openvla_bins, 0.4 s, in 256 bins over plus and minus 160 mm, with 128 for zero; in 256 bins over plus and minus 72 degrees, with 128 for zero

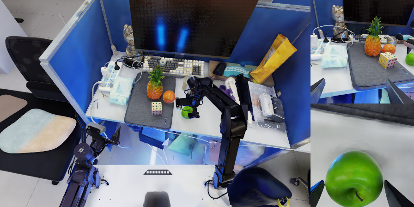R 204 44 979, -10 56 83, 0 -83 56, 87. L -215 105 806, 39 -73 56, 92 27 -28, 88. Camera 902, 1 -54 -84

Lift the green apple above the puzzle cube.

127 137 142 128 128 128 255 128 128 128 128 128 128 255
